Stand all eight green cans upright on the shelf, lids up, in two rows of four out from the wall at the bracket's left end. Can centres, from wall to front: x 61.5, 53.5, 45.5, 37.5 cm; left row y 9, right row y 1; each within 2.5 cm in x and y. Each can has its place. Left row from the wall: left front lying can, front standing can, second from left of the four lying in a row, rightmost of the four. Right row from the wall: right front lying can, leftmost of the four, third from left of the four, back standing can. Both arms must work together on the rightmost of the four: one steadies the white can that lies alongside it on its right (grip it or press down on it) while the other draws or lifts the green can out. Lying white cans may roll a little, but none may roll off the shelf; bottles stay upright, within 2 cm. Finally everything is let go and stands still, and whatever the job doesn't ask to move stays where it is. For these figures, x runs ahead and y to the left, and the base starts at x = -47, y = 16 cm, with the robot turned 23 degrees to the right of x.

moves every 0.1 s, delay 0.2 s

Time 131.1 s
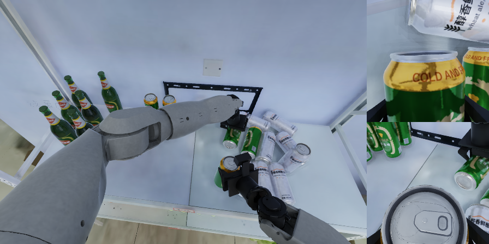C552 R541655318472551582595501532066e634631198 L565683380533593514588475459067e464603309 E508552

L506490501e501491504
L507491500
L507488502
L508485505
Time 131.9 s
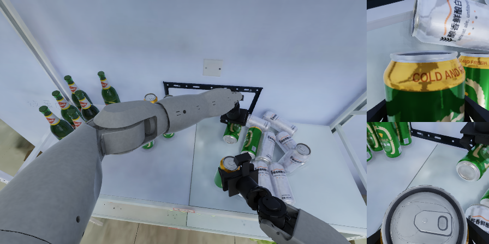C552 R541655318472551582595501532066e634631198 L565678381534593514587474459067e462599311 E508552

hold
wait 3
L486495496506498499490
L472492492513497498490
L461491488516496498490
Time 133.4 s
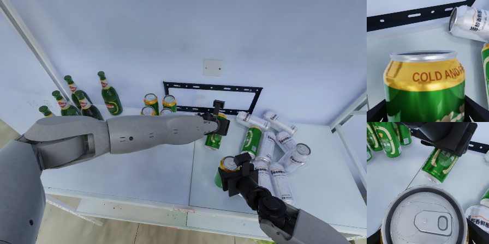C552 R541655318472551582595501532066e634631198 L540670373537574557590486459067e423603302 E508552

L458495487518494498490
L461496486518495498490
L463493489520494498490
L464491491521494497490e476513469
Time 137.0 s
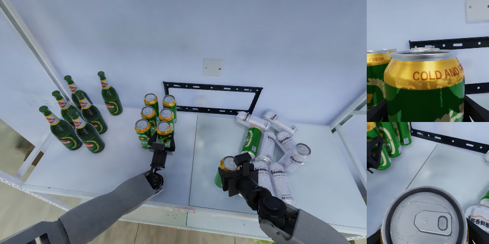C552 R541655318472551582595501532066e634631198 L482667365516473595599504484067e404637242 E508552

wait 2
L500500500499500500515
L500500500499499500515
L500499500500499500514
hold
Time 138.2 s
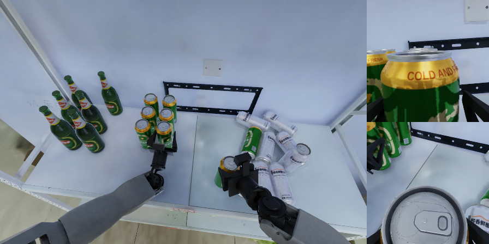C552 R541655318472551582595501532066e634631198 L482667365516473595599504485080e404638241 E508552

R472499509500498500490 L488496461497501501500e486497455
R462499513500497500490 L480493465492500501500e477489457
R457493516501497502490 L477490466487500502500e466478463
R458493516501497502490 L470486473485500502500
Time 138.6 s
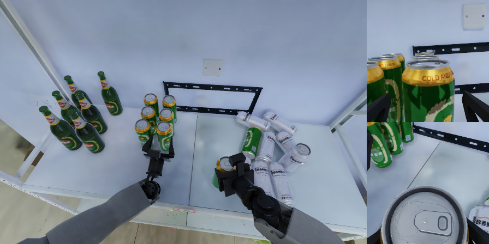C552 R536657319472552581594499533066e631634201 L479663354515474595599503485080e399636232 E508552

R460495516501497501490 L464484483485500503500
R460496515501497501490 L465482490485501503500
R459495515501497501490e465515519 L464481493486501503500e462459490
R459495515501497501490e465514520 L464482494486501503500e465458490
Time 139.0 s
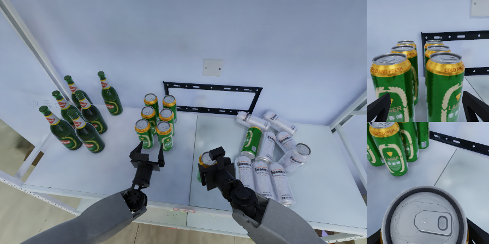C552 R522657323468551580593500538066e620641209 L469660345515495599599501485080e385626222 E508552

R458495514500496501490 L463488491484500502500
R457496513500496502490 L468492488484501503500
R459495515501497502490 L464487494485501504500
R459495515501497501490 L464483497486501503500
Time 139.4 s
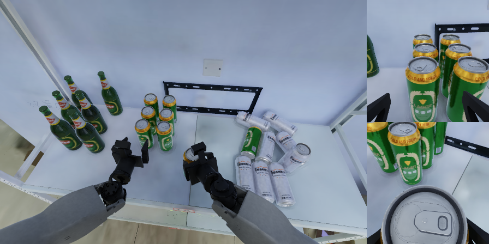C552 R508658328465551578591499542066e609646216 L455653344515514598599500485080e372610221 E508552

R458495514500496501490 L464483496485501503500e469428516
R459496515500496501490 L471487496488501503500e476438515
R461496516501497501490 L479494494490501503500e483448514
R474495511 L490498494494502502500
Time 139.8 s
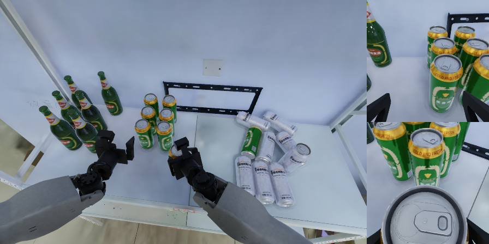C552 R494660333461551577589500545066e599648224 L443647344514529595599499486080e361591225 E508552

R477498510 L497499497
R479502511500499502490
R481503510
R483501508
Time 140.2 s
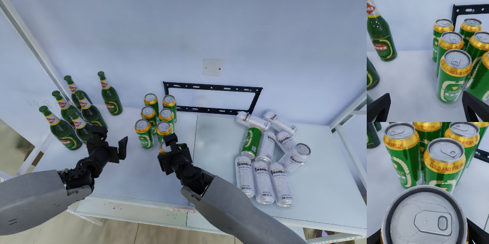C552 R486661338460551576589499547066e592649229 L439646343515536592599501484080e357579229 E508552

R485500507
R487501507
R489500506
R490499504
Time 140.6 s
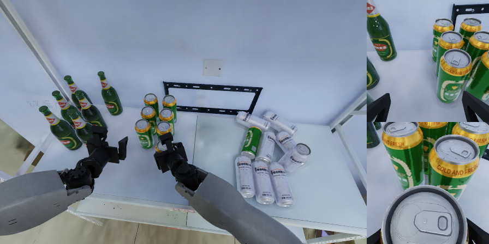C552 R482665341460551576588500547066e588649232 L439647343515536592599501484080e357579229 E508552

R491499503
R492500502
R492502500
R493503500
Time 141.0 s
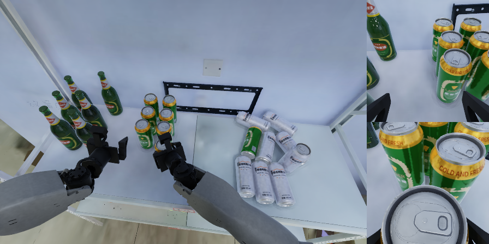C552 R481666342460550577588500547066e587649233 L439647343515536592599501484080e357579229 E508552

R494503499
R494502498
R494502497
R494503497
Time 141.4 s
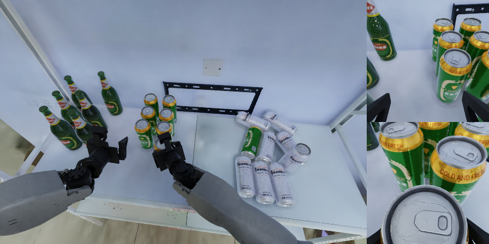C552 R480666343459549577589500546066e587649233 L439647343515536592599501484080e357579229 E508552

R494502497
R495502497
R496502498
R497501498
R498500499
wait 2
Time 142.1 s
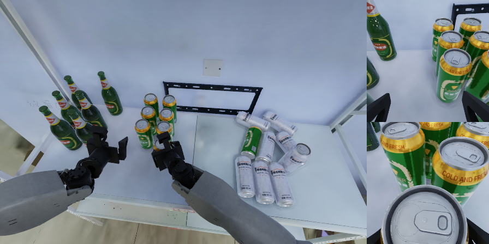C552 R480666344459549577589500547066e586649233 L439647343515536592599501484080e357579229 E508552

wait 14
R500499499500499500515
R500499499500499500515
R501499500500500499514
R504499502
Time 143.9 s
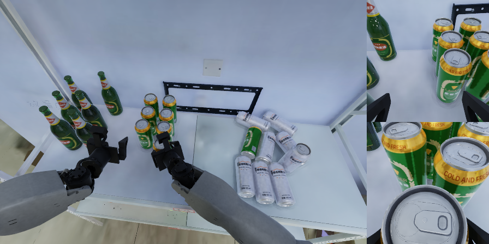C552 R479666343458549576588501548071e586649234 L439647343515536592599501484080e357579229 E508552

R504498503
R502498502
R502498501
R508490490
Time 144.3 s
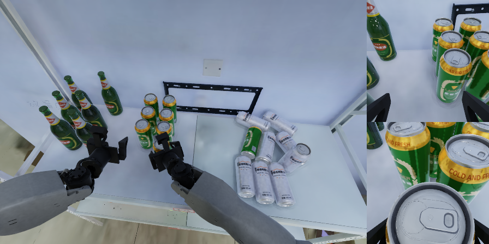C552 R478667343458550576588501548079e586649233 L439647343515536592599501484080e357579229 E508552

R513483478
R517479471 L514497506498501500500
R524489470 L527496512495502500500
R533496479498503499500 L537491518494502499500
R539499487498506499500 L538486522495502498500
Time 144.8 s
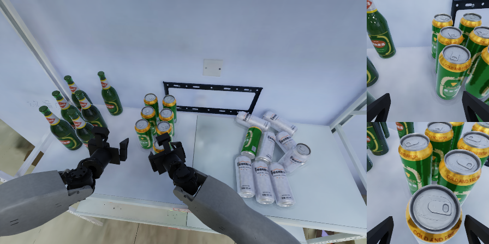C552 R481658335457548577588501548079e589650229 L441649342515540590599501483080e359582229 E508552

R544503496497508499500 L538487522495503499500e525547510
R543508498496508499500 L539489522495503499500e528547514
R543509500497508498500 L540490521494502499500
R542509500497508498500 L538491520494502499500
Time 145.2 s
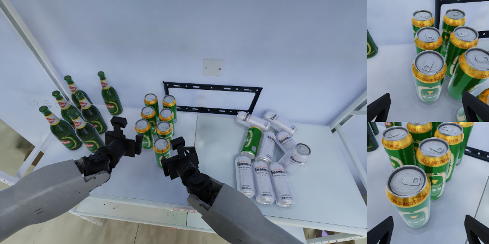C552 R494657332463550579591502541079e596650221 L455647348519548585598500479080e366599230 E508552

R542508500497508498500 L537490522494503499500
R542507500497509499500 L537490522495503499500
R542508499497508499500 L536492521495502499500e537534523
R542508499497508499500 L537494519494502499500e539533523
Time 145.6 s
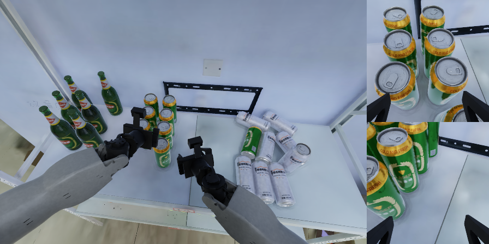C552 R509658333473553581595503530079e601649215 L469647353522557579597497475080e377614237 E508552

R542508500497508498500e505498479 L539496517493502499500
R542506501497509498500e502499478 L539496517494503499500
R538507498496508499500 L537494518495503499500
R535507498496508500500 L536497517494503500500
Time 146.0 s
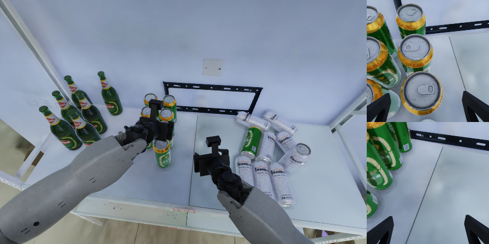C552 R526660334483555582598503518079e604649209 L483648359525565572596494472080e391626246 E508552

R539506499497508499500 L537499516493503500500
R543506501497508498500 L539500515493503499500e527501535
R541507500497508499500e501498483 L538502514494502499500e523495536
R541506500497508499500e497500483 L535502516494502500500
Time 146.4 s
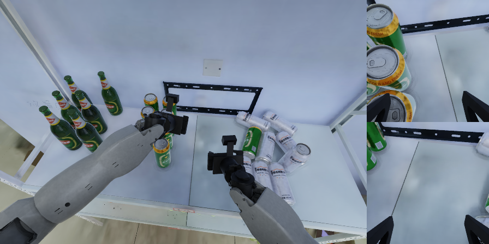C552 R539662335493559581600503507079e605649204 L497649363527572564595492469080e403631256 E508552

R538507499497508499500 L531500519495502500500
R533507499497507500500 L537503513494503500500e526494531
R535505501497508500500 L540507506493503500500e522490531
R539504501497509499500e494500491 L538506508494503500500
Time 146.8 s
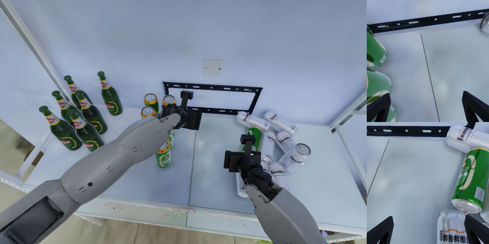C552 R556664336502561579600502496079e606648199 L510653368529577556594489467080e413631268 E508552

R538505501497508499500e492501491 L532501515496501500500
R535507500497508500500 L536503510495502500500e525490527
R533507500497508500500 L540508502494503500500e523487528
R535505501497508500500 L538506504494503500500
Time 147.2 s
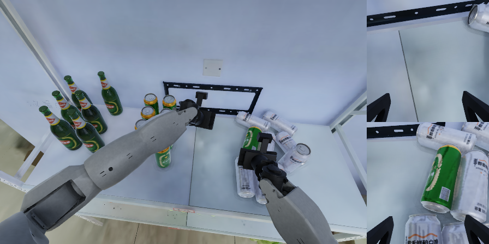C552 R571665337512563577599501483079e605649196 L524658369531582547592486464080e423630277 E508552

R533503502497508500500 L534501511496501500500
R529503501497507500500e490502499 L537503507495502499500e528487524
R518503500498504500500e489502498 L541507500494503499500e526484525
R509504499499503501500 L537505503495503500500
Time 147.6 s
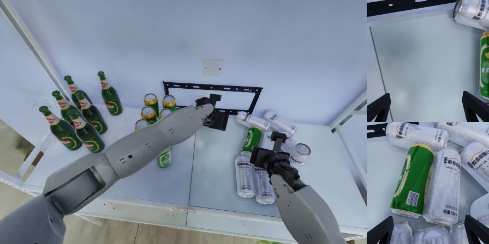C552 R585666338521566572596500473079e604649196 L538663370532586539591483463080e433627285 E508552

R502503499 L533501510496501501500
L537503505495502500500
L541506498495503500500e531482521
L541508496495503500500e529478522
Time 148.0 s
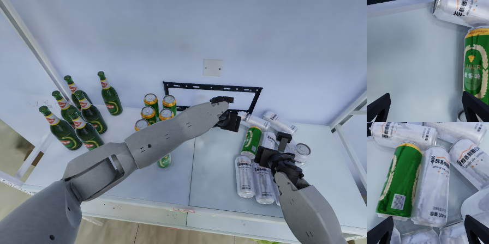C552 R589668338523567571595500469079e602650195 L551668370533589530590480461080e444624292 E508552

L537504503495502500500
L531498511497500500500
L524497505498501500500e520481515
L522501498498502500500e514480515
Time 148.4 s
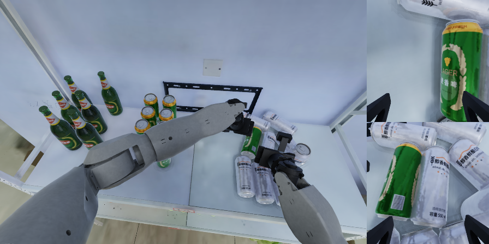C552 R589668338523567571595500469079e602650195 L565673368534592521589477460080e456619298 E508552

L517500501498501500500
L512496509
L511496505499500500500e510482512
Re494500499 L510499502e507479514
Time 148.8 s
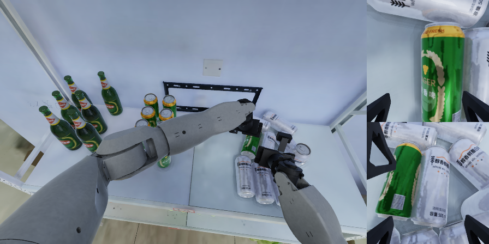C552 R589668338523567571595500469079e601650195 L574675366534592516587475459080e463615301 E508552

Re494500499 L509495505
L506490509
L506494504500500499500e504485509
L506499502e506484509
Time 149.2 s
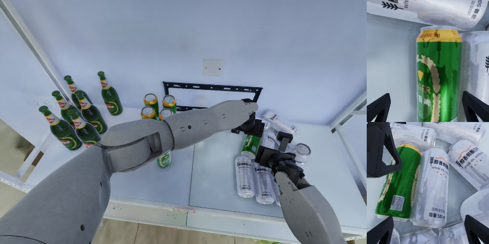C552 R590667338523567571595500469079e600650195 L577676367534593515587475459080e466610305 E508552

L506498505500501501500
L507492507
L505493503
R500498500 L501496501
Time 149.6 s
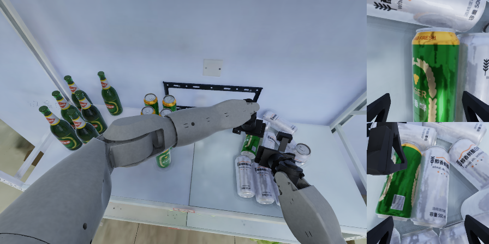C552 R589668338523567571595500469079e600650195 L579678367534593514587474459080e467607307 E508552

L500497502
L500497502
L500497501
L500498500
hold
L499498501
L500498500
L500498500
L500498500
hold
hold
L500498501
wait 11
R502504504500500500460
R503510507500501500460
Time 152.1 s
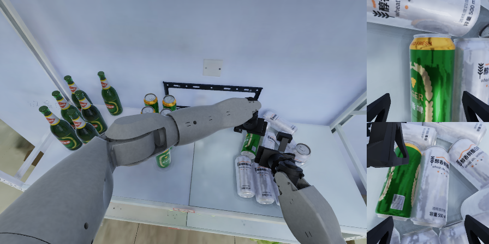C552 R589668338523567571595500469079e600650195 L580677367535593514587474459080e468606307 E508552

R505513509500502500460
R504512511500502500477
R503511510501501500494 L505509502e508493502
R502511507 L510520503499501499500e517495500
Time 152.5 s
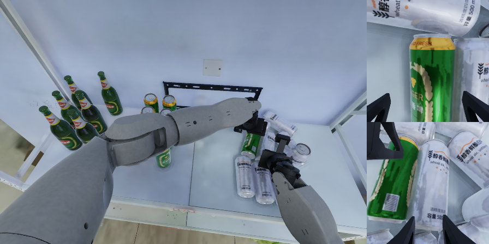C552 R591673339524568569595500468028e600650196 L580677367535593514587474459080e469606307 E508552

R502506503e494500501 L508514504
R502506501e493501499 L507508503
R500508500 L506512501
R498511498 L504513503
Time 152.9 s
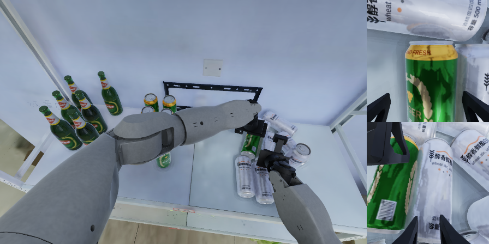C552 R592677342525567570594500467024e599651197 L583681369536592513586472458080e473605307 E508552

R500512497 L503512501
R500510497 L504510499
R501510497 L504510499
R502510496 L502507499e504496501
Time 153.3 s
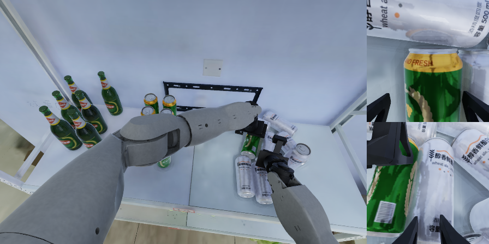C552 R591678342524565572594501467024e598651197 L584685370536592513586473458080e477605306 E508552

R502509496 L501507499e503496501
R502508496497501499500e495500498 L501506500
R502508495497501499500e494500498 L502506500
R502509495497501500500 L503507498
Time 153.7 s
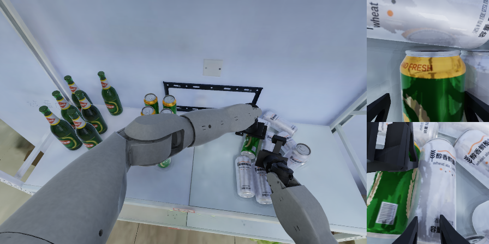C552 R591679343524565572595501468024e598651197 L585688370536593513586473458080e479605306 E508552

R502509495 L503509498
R502508495 L502508497
R501508495 L502506495
R501508495 L500504495
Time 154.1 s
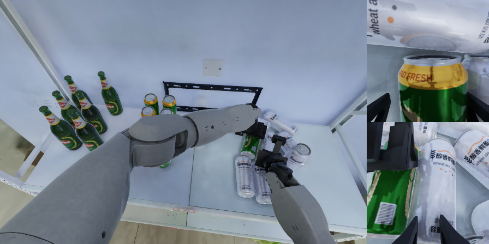C552 R591679343525565572594501467024e596652197 L585689372536592513586473458080e481605306 E508552

R501509495 L501504495
R501508495 L500504496
R501508495 L500503496
R501508495 L501502495
R501508495 L500500498
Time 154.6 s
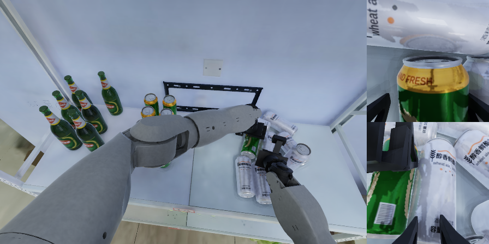C552 R591679343525565572594501467024e596652197 L585690372536592514587473458080e482605305 E508552

R501508495 L500498501
R501508495 L500497502
R501508495 L501496501
R501507496 L501496501
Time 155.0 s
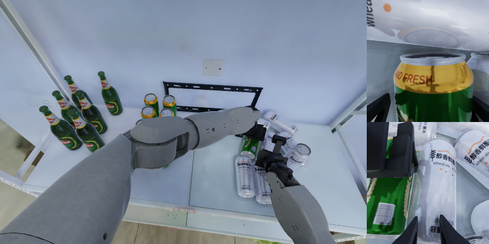C552 R591679343525565572594501467024e596652197 L585692371535593513587473458080e482606305 E508552

R501508495 L501497501
R501507495 L500497501
R501508495 L500497501
R501508496 L500497501
R501508495 L500498501
R501507495
R501508495
R501508495 L500498500
R501508495
R501507495
R501508495
R501508496
R501507495
R501508495
R501508496 L500498500500500500460
R501508495 L500498500501500500460
R501508495 L497499502501500501460
R501508495 L498499501500500500460
R501507496 L500499500500500500460
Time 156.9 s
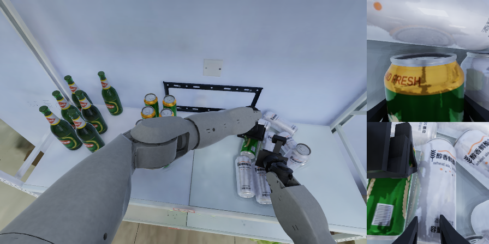C552 R591679343525565572594501467024e596652197 L586691370536592513586472458067e482606305 E508552

R501508496 L500499500500500500460
R500508495 L499495501
R501508495 L498491502
R501507496 L497487503
R501507496 L496483503
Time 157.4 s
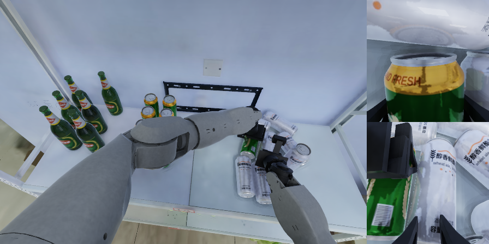C552 R591679343525565572594501467024e596652197 L586691370536593513586473458067e482606305 E508552

R500508495 L497477505
R501508495 L498471507
R501508495 L498465510
R501507495 L498462510
